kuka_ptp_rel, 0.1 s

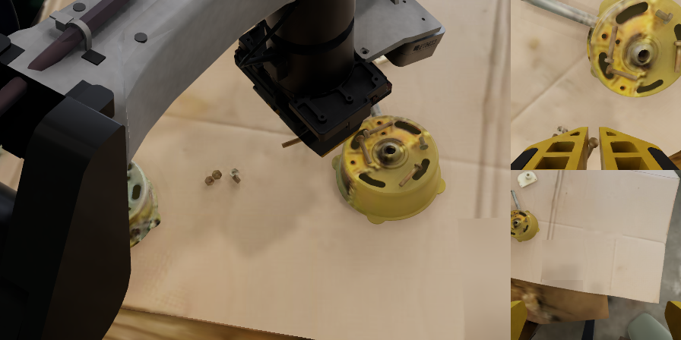R joints -13 78 97 -83 -6 -11, 278 -273 310, 46 1 -89, 0 -100 -1, 94. L joints -30 134 122 -75 0 21, 407 -3 78, 4 -2 -100, -77 -63 -2, 6. Camera -5 -12 705, 51 7 -86, 4 -100 -6

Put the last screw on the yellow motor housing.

L: PTP_REL {A1 -1.09, A2 0.20, A3 0.07, A4 0.57, A5 0.09, A6 6.32}
L: GRIP(1.0)
